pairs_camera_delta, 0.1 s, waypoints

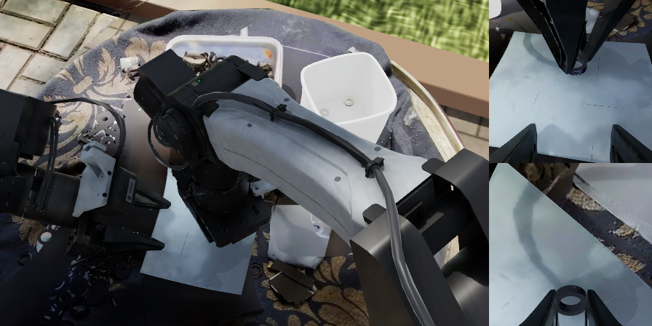R -26 71 746, -2 50 87, 52 75 -42, 21. L -103 69 754, 90 26 34, -8 88 -46, 49. Camera 699, -1 -51 -86

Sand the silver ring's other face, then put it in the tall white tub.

R: position x=+15 y=+2 z=+12 rotation rx=-2.0 ry=+2.9 rz=+4.6 grip=-6 | L: position x=-7 y=+23 z=+19 rotation rx=-2.3 ry=-5.0 rz=+1.6 grip=+1
